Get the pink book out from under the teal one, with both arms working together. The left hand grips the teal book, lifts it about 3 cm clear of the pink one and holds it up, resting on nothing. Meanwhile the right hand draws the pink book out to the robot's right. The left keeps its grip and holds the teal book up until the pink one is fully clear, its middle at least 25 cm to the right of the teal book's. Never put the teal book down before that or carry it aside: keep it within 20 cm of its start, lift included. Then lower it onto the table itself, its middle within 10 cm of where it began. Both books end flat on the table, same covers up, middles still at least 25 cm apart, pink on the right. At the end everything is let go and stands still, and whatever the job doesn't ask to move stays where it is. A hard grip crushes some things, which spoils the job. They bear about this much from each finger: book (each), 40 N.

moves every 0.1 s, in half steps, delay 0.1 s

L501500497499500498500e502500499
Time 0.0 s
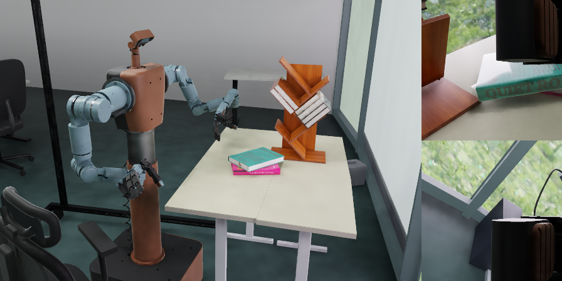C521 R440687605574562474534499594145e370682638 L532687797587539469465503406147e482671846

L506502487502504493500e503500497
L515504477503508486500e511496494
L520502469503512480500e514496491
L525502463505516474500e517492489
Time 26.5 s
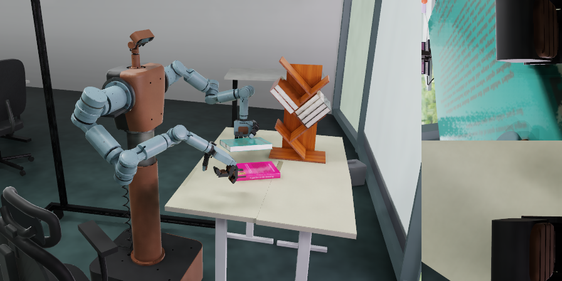C521 R505693656450586501415450518110e422654600 L557700776504502400464593500020e503652839

R515504522501500497490e508514527
R515504522e508514527
R514504520
R514504520501500497489
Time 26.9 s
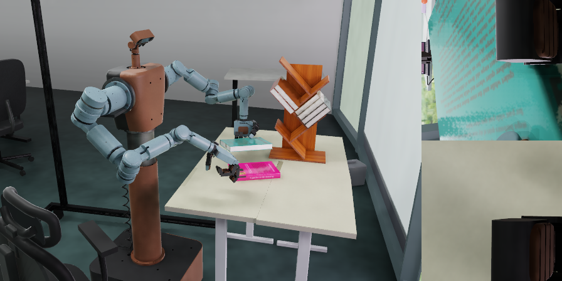C521 R509694660450587502415451518100e424655605 L557700776504502400464593500020e503652839

R515504522500502496489
R515504522
R514502520
R513504519501500497489
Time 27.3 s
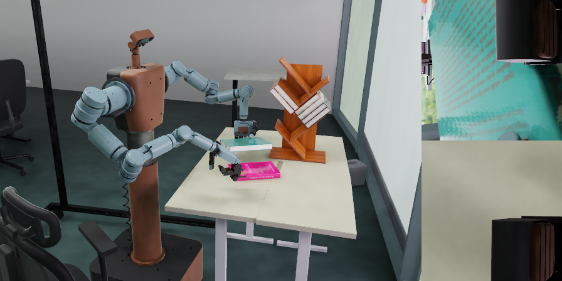C521 R512695664452588502414452519088e426656609 L557700776504502400464593500020e503652839

R516504520501500497489
R515504522
R512502521501500497500
R514502520500500496490e505508524
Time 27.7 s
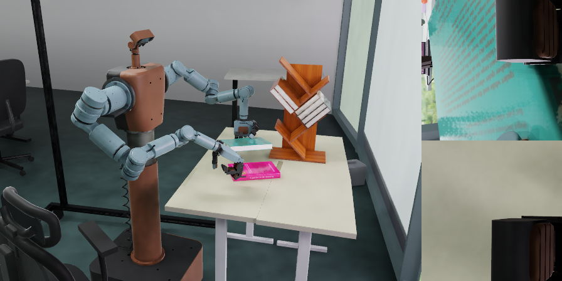C521 R515695668454589503413454518077e428656612 L557700776504502400464593500020e503652839

R517504522499500498490
R515504524
R513504519501500497500
R513502519501500497489
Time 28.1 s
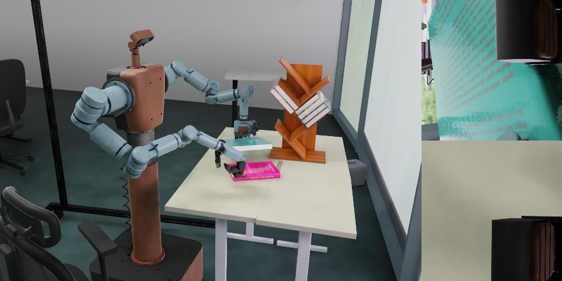C521 R518696673455589503412456518067e430656617 L557700776504502400464593500020e503652839

R515504522501500497489
R515504524
R513504519
R511504519499500498490
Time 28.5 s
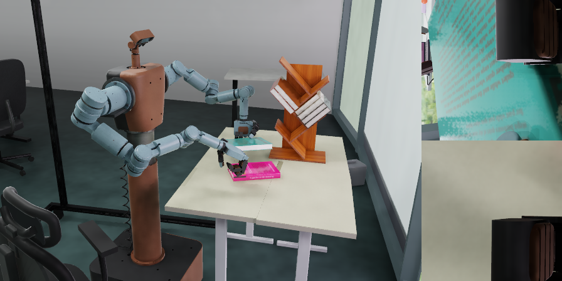C521 R522697677457590504412457518055e431656622 L557700776504502400464593500020e503652839

R513504523501500497490
R514504525
R509504518499500498500
R509504518e500506528
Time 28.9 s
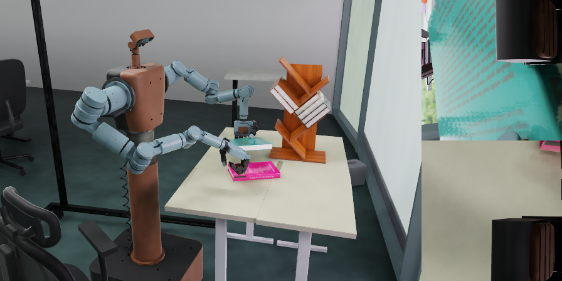C521 R525697682459591504411459518045e433656627 L557700776504502400464593500020e503652839

R509506524e503502531
R509506529
R507504519
R505504519
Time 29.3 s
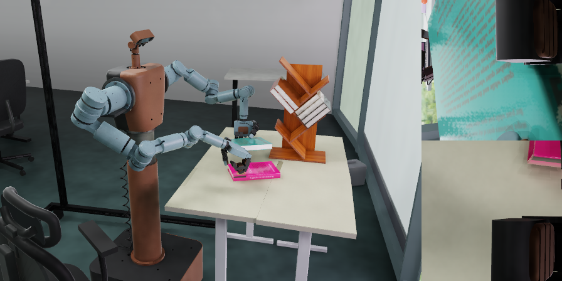C521 R526698686458591504411458518046e434656632 L557700776504502400464593500020e503652839

R507506523
R506506528
R505504519
R505504519
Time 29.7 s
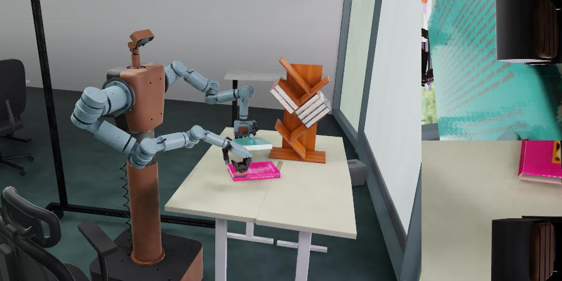C521 R528700691458591504411458518046e435655637 L557700776504502400464593500020e503652839

R507504525
R506506528
R503504518
R503504518
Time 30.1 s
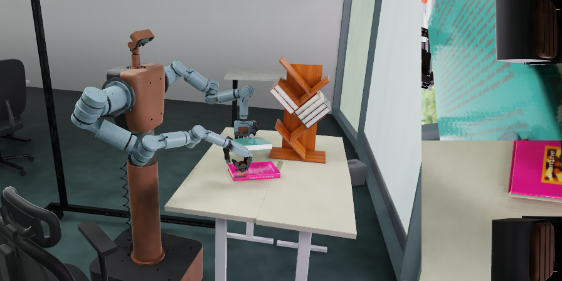C521 R529701696458591504411458518046e435653642 L557700776504502400464593500020e503652839

R507506523
R507504523
R505504519
R502502510
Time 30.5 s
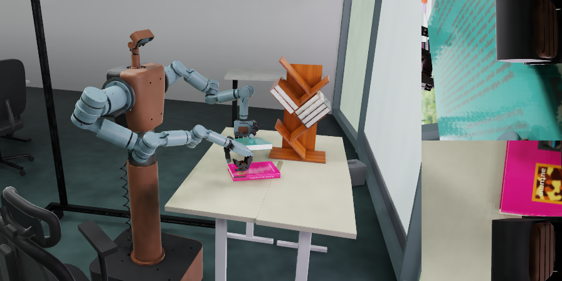C521 R530702700458591504411458518046e436651647 L557700776504502400464593500020e503652839

R502502510e507490502
R505504513e507486508
R505506509
R501504508
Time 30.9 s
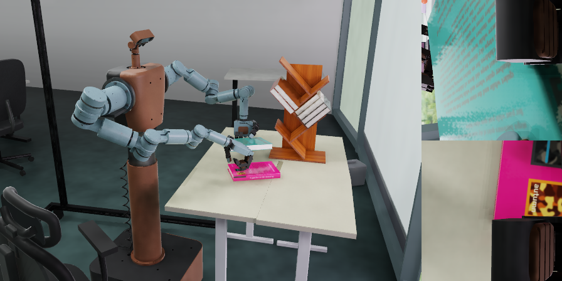C521 R531703703458591504411458518046e437649650 L557700776504502400464593500020e503652839

R500506506
R502508506
R502510506
R501506504
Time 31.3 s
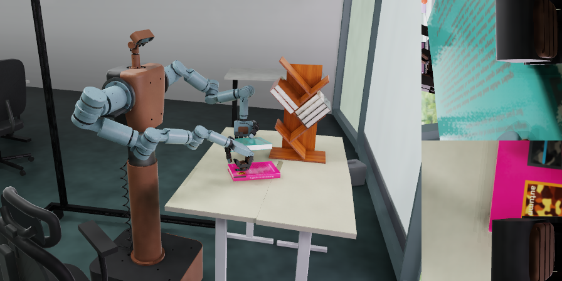C521 R532704704459591504411459518046e437648652 L557700776504502400464593500020e503652839

R498506501e504496494
R498508501e505496492
R501508497
R502506499
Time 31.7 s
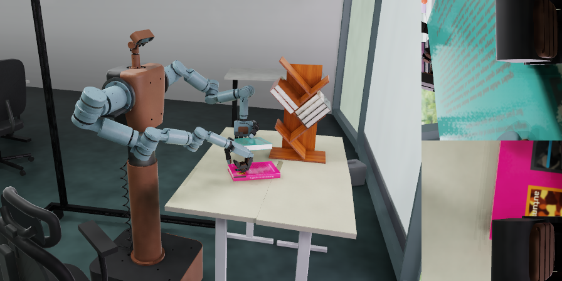C521 R531706705458591505411458518046e437648653 L557700776504502400464593500020e503652839

R501504497
R500504500
R500506500
R500506500
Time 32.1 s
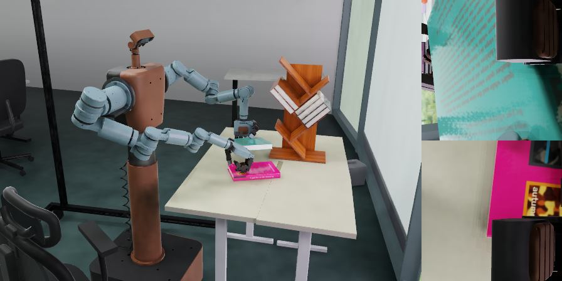C521 R532706705459591504411459518045e437648653 L557700776504502400464593500020e503652839

R498506501
R498504501e504496494
R500504500e506494493
R501506497
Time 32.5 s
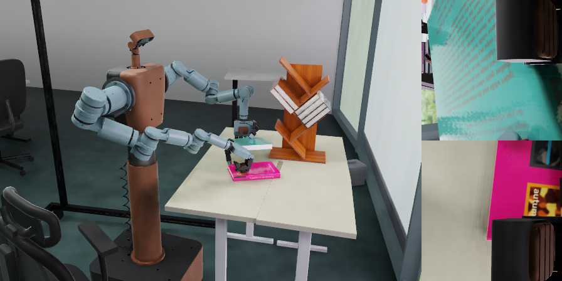C521 R531707705459591504411459518044e437647654 L557700776504502400464593500020e503652839

R499506498
R500506500
R500506500
R499504503
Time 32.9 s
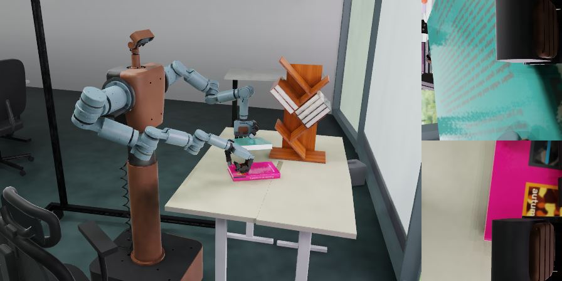C521 R532708705459591504410459518043e437647654 L557700776504502400464593500020e503652839

R498506501
R498506501
hold
Re505496492
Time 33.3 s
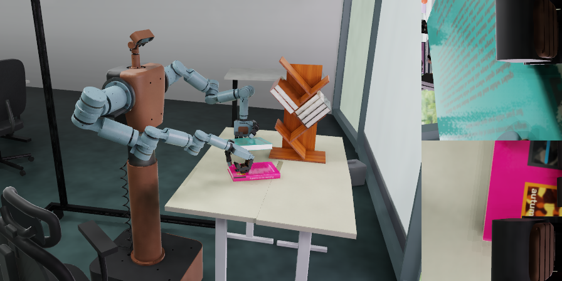C521 R532708705459591503410459518042e437647655 L557700776504502400464593500020e503652839

Re505498492
hold
hold
hold
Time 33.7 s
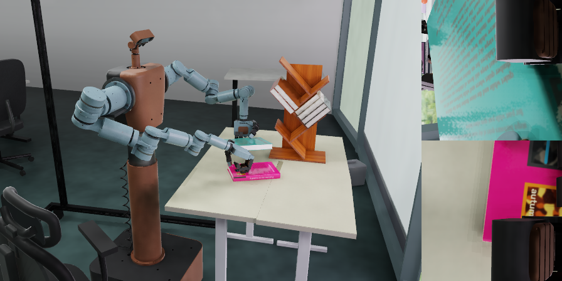C521 R532708706459591504410459518042e438647653 L557700776504502400464593500020e503652839

R496504489
R493506477
R496506482
R494506479
R494504466
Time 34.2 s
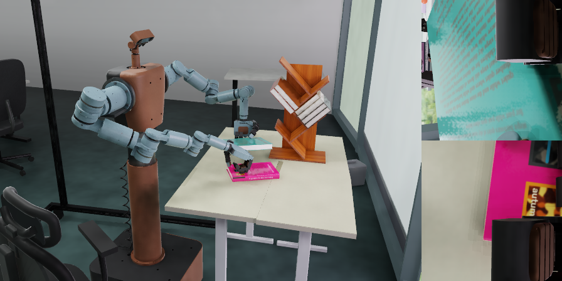C521 R530708704459591505410459516042e438648648 L557700776504502400464593500020e503652839

R493504469
R500500500500500500500
R500500500500500500500
R505508496
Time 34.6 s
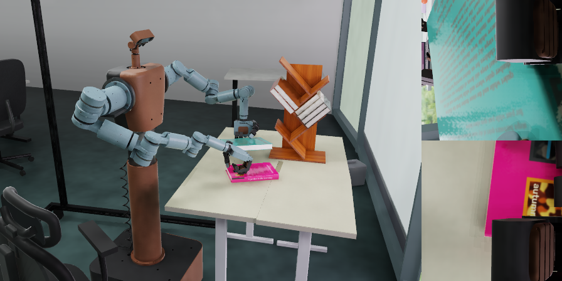C521 R529708701459591505410459517040e438649643 L557700776504502400464593500020e503652839

R504500509
R500500504500500500505e500500506
R500500500500500500505
R500500500500500500505
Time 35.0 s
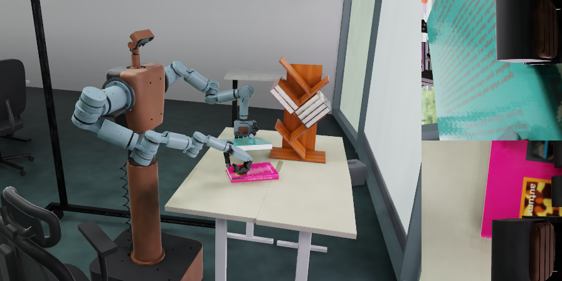C521 R530708701459591505411459517038e438648644 L557700776504502400464593500020e503652839

R498502501500500500505
R498500494500500500505
R500498487500500500505
R498498484500500500505
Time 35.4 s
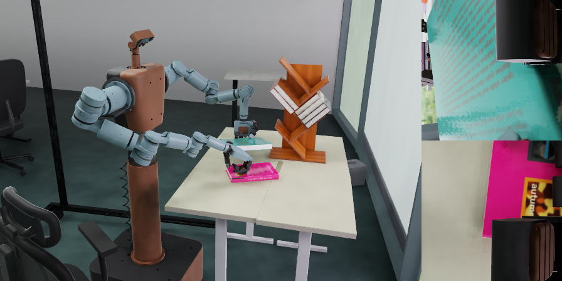C521 R530708701459591505410459517040e438649642 L557700776504502400464593500020e503652839

R497500480
R495500474
R493500470
R494502472
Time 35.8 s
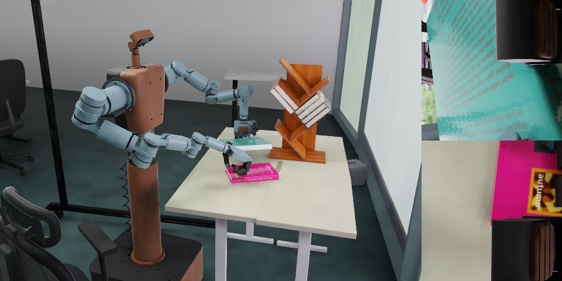C521 R528707696459591505410459517041e438649637 L557700776504502400464593500020e503652839

R494502472
R493502470
R493502470e488516479
R493502470e487516481
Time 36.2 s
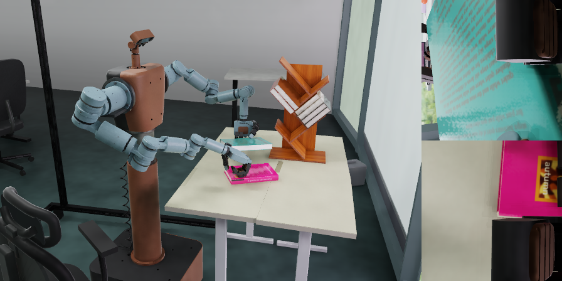C521 R527707691459591505410459517042e437651631 L557700776504502400464593500020e503652839

R492502473
R491502471
R493504470
R493504470
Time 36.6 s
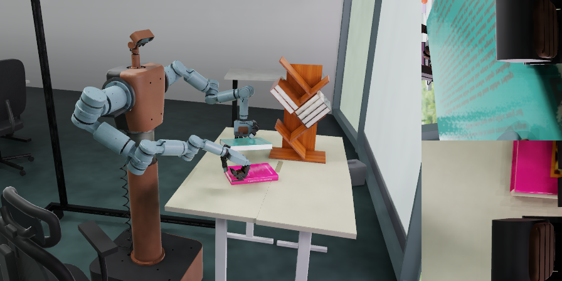C521 R526707685459591505410459516042e435653625 L557700776504502400464593500020e503652839

R493502470
R493502470
R491502471
R491502471e486512484
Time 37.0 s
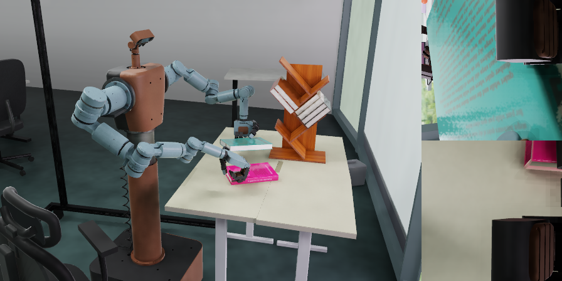C521 R524707679459591505410459517043e433654620 L557700776504502400464593500020e503652839

R493502470e486512486
R493502475
R494502472
R492500473
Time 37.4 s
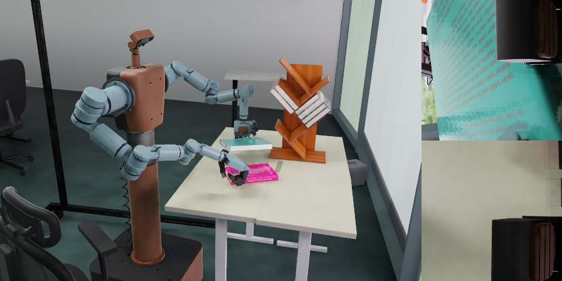C521 R523708672459591504411459518044e430655615 L557700776504502400464593500020e503652839

R492500473
R494502472
R494502472
R492500473
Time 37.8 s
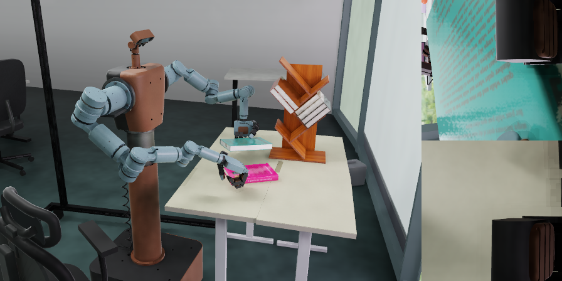C521 R521708666459591504411459518044e428655611 L557700776504502400464593500020e503652839

R492500473
R493500475
R495500476
R496500484
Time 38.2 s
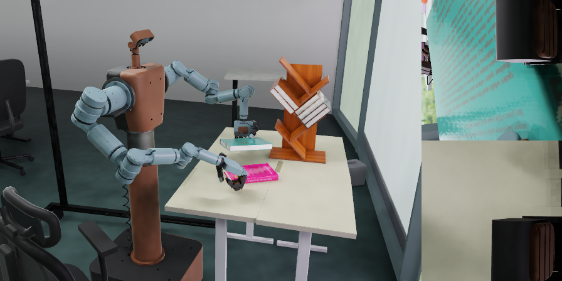C521 R520709661459591504411459518044e426655607 L557700776504502400464593500020e503652839

R498492488
R498484490e497500493
R499478492e498498494
R497474499
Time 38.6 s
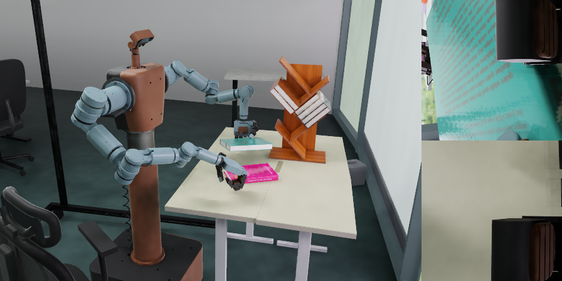C521 R519706659459591504411458518044e425654604 L557700776504502400464593500020e503652839

R499474496
R500476494
R500476496
R499476496
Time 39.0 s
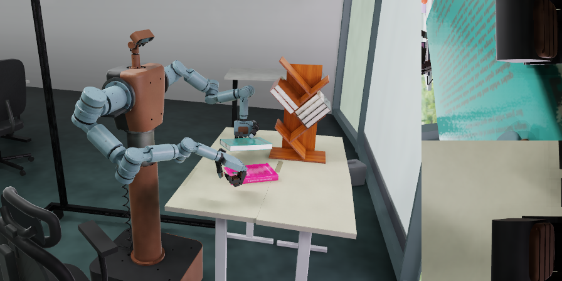C521 R519700658459591505411458518044e426652602 L557700776504502400464593500020e503652839

R499486496
R499496498e500506504
Re498508507
hold
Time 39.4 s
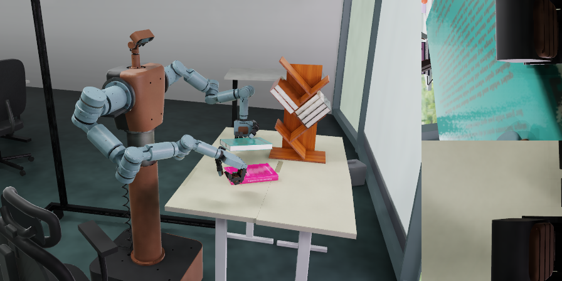C521 R519698656459591504411459518045e426651601 L557700776504502400464593500020e503652839

hold
hold
R504500511500502500500
R507502523
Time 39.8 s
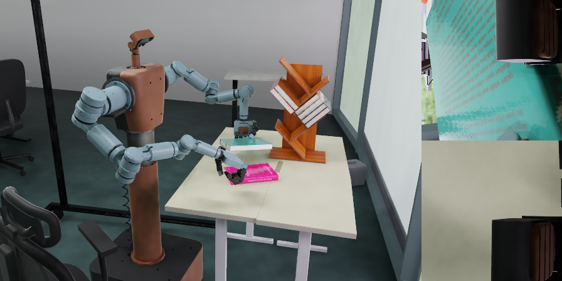C521 R519698658459591504411459518045e426651603 L557700776504502400464593500020e503652839

R507502530500502500500
R505500519
R503500520500502500500
R505502524
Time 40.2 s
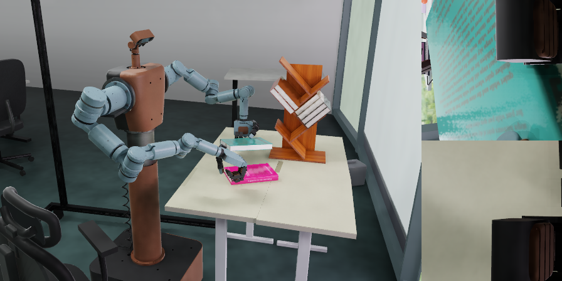C521 R520698662459591505411459519045e428652606 L557700776504502400464593500020e503652839

R506502528500502500500
R504500518e502514527
R505500519500502500500e502516527
R506500528
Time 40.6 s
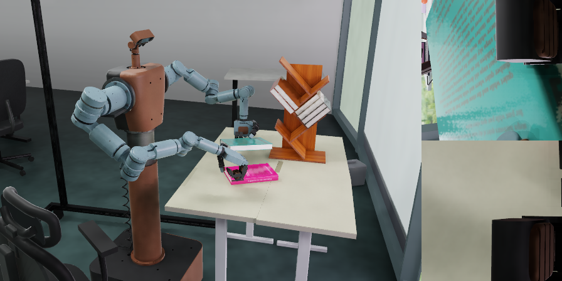C521 R521698667459591505411459521045e429654611 L557700776504502400464593500020e503652839

R504502528501502502500
R504502518
R505500519
R505502526500502500500
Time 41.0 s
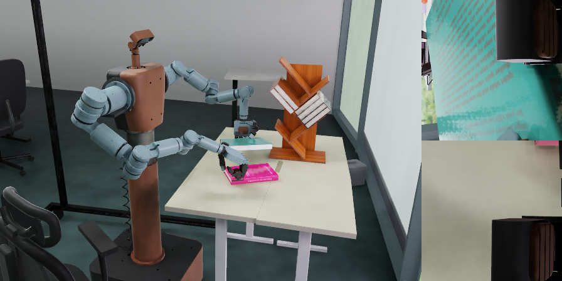C521 R522699672458591507412458522045e431655616 L557700776504502400464593500020e503652839

R506500528500504500500e504510533
R503500518e501510525
R503502520
R505502526500502500500
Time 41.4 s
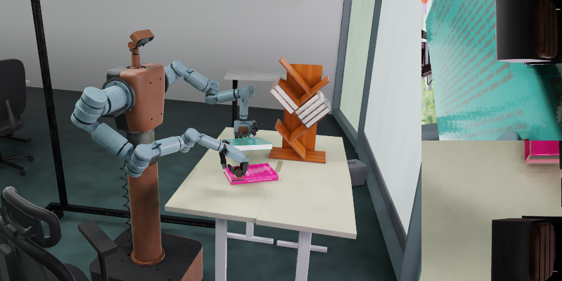C521 R524699676459591507412458524045e432656622 L557700776504502400464593500020e503652839

R506502528
R504502518
R504502516500502500500
R505502524500504500500
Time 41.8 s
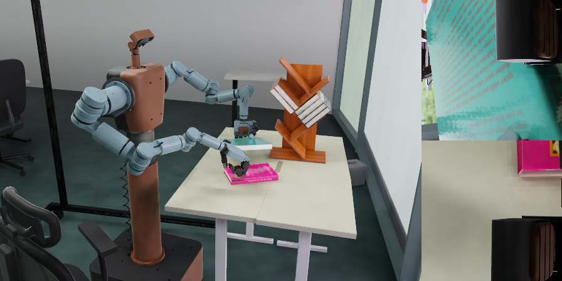C521 R525699681459591508413458525045e433655626 L557700776504502400464593500020e503652839

R506502528
R505504526
R505504526
R505504526
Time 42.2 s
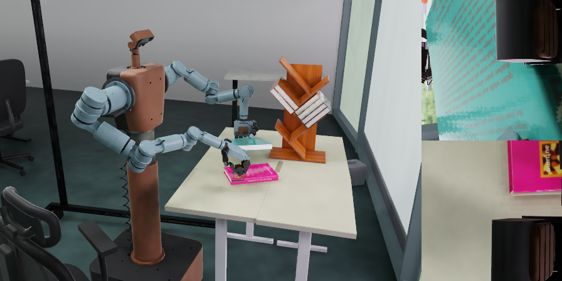C521 R526700686459591509413458527045e434655631 L557700776504502400464593500020e503652839

R505506526
R505506526
R507506523
R507506523
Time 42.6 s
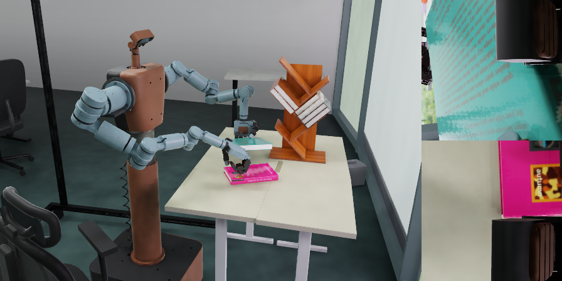C521 R528701691459591509413458527045e435654637 L557700776504502400464593500020e503652839

R505506526
R504506522
R506506521
R507506523
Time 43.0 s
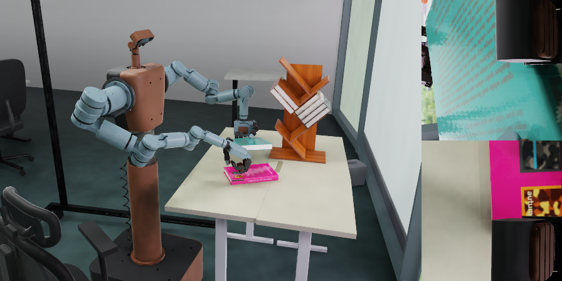C521 R529703696459591509413458527045e436652643 L557700776504502400464593500020e503652839

R504504522
R502506516
R503508514
R502510510
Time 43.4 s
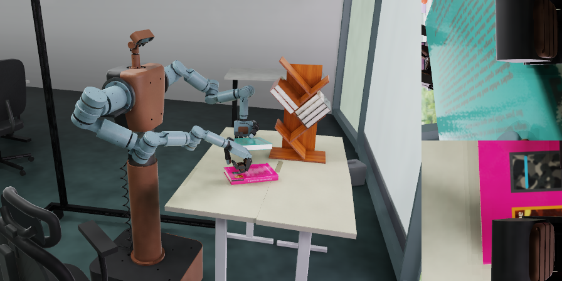C521 R530704701459591509413458527045e436651648 L557700776504502400464593500020e503652839

R501512508
R501512504
R500512500
R500512500
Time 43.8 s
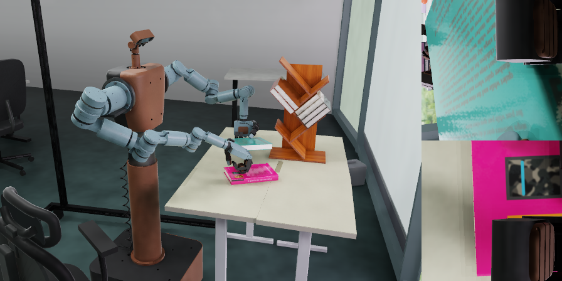C521 R531706702459591509413459527045e436650651 L557700776504502400464593500020e503652839

R498514501e504494499
R498514501e506494498
R501512497
R498508494
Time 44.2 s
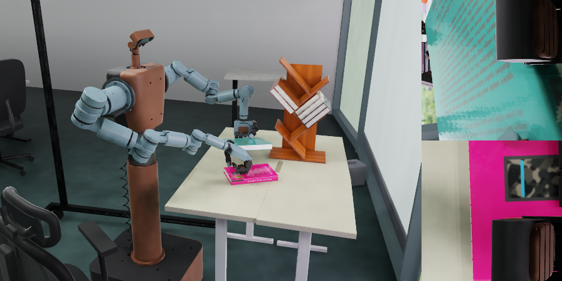C521 R531708703460591508413459526042e436650650 L557700776504502400464593500020e503652839

R496504489
R494502485
R494504483
R495504487
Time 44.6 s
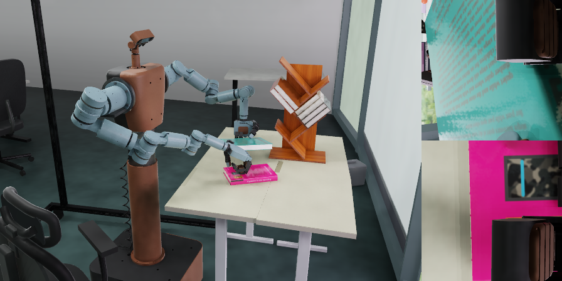C521 R530708701460591509413459525042e436651648 L557700776504502400464593500020e503652839

R497504486
R496504484
R496502484
R497502486
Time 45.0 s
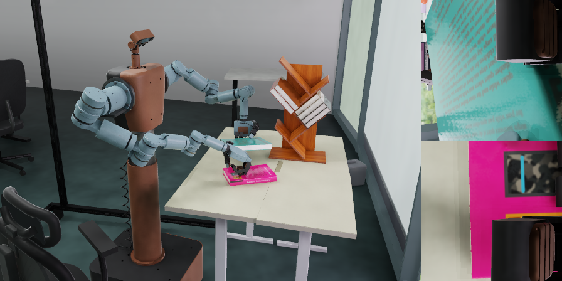C521 R529708699460591509413459525041e436652644 L557700776504502400464593500020e503652839

R498504488
R498504488
R498502488e504496483
R498502488e503496486
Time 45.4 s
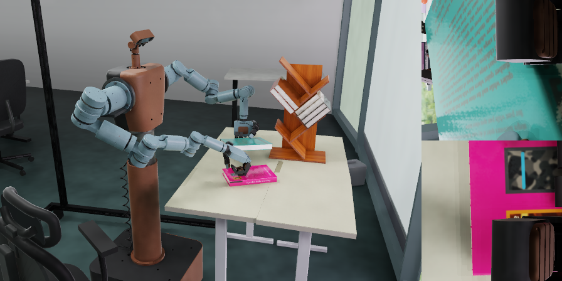C521 R529708697459591510413458525041e436653642 L557700776504502400464593500020e503652839

R498504488
R499504492
R498502494
R497502493
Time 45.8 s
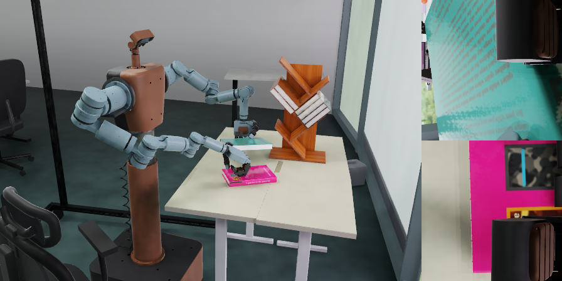C521 R528708696460591509413459525040e436652640 L557700776504502400464593500020e503652839

R499502492
R499502492
R497504493
R497504493
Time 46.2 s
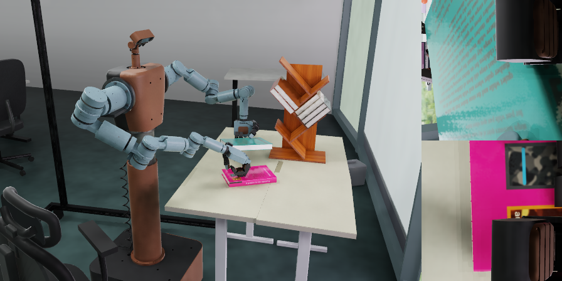C521 R528708695460591509413458525041e436653639 L557700776504502400464593500020e503652839

R500502494
R499502492
R497502493
R499502492
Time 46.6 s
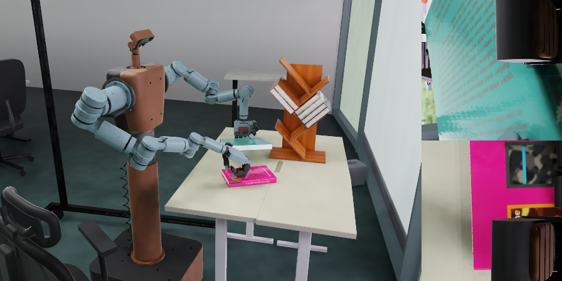C521 R528708694460591510413458525040e436653638 L557700776504502400464593500020e503652839

R499504492
R498504494
R499502496
hold
